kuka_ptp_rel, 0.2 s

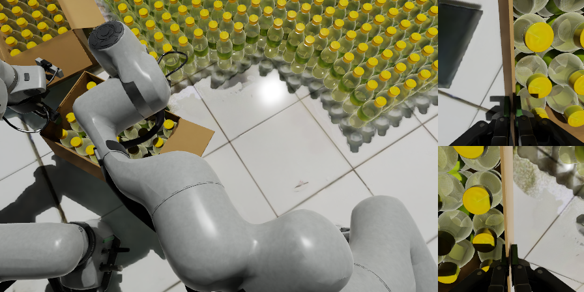R joints -72 -50 110 -94 45 106 -32, 383 145 180, 1 -8 -100, 89 -45 4, 8. L joints 3 -24 11 -158 5 132 38, 352 465 179, -3 -2 -100, -45 -89 3, 9. Camera 57 -47 925, 28 3 -96, 2 -100 -3

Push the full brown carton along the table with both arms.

R: PTP_REL {A1 0.13, A2 0.13, A3 -0.15, A4 -0.19, A5 -0.05, A6 0.00, A7 -0.09}
R: GRIP(36.0)
L: PTP_REL {A1 0.12, A2 -0.06, A3 -0.18, A4 0.07, A5 -0.03, A6 -0.17, A7 0.05}
L: GRIP(36.2)
